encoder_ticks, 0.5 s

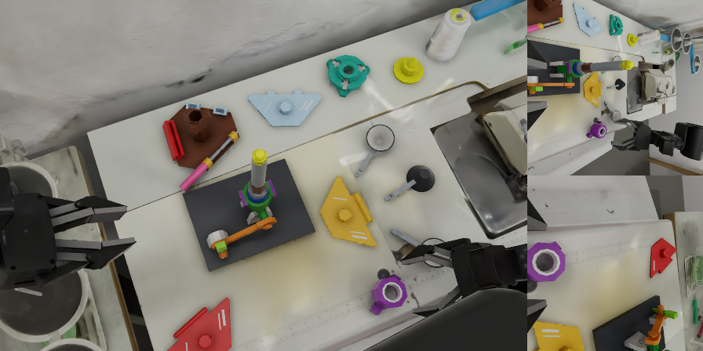R joints -18 -98 85 -134 -23 -8 5, 141 -200 69, 20 70 -68, 97 -24 3, 65. L joints 53 98 46 -128 58 13 -49, 329 150 280, -5 -80 -60, -100 6 0, 32. Camera 148 47 799, 32 -14 -94, -39 -92 0
1838,929,3013,519,1786,1957,2103,65,2652,3164,2577,589,2709,2201,1485,32

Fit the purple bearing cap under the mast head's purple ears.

1840,932,3015,520,1788,1959,2101,67,2534,3046,2656,568,2628,2354,1259,33
